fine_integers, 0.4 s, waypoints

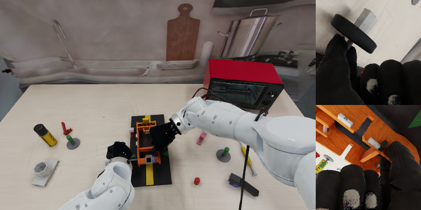R 431 -5 58, -22 -2 -97, 10 -100 0, 1, tips 8 -150 185, 10 -158 177, -4 -127 90, 6 -125 86, 10 -127 69. L 398 148 33, 1 25 -97, 99 10 4, 4, tips -11 153 184, -13 157 174, -11 134 94, -1 132 79, 10 126 67. Camera 93 -15 699, 68 1 -73, 0 -100 -2
43099,-471,5768,31047,1538,-3510,123,781,-14998,18450,967,-15765,17738,-380,-12697,9023,636,-12517,8565,1030,-12674,6934,39815,14802,3335,-19862,-21980,-2956,368,-1118,15276,18385,-1260,15733,17367,-1097,13383,9440,-144,13180,7941,983,12578,6711

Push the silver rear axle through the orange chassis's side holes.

43078,-466,5747,31052,1530,-3507,0,776,-15004,18449,966,-15770,17743,-384,-12698,9019,636,-12517,8565,1033,-12672,6938,39975,13210,3350,-19894,-21946,-2958,0,-1131,15287,18381,-1266,15746,17377,-1094,13383,9443,-145,13180,7939,984,12577,6712
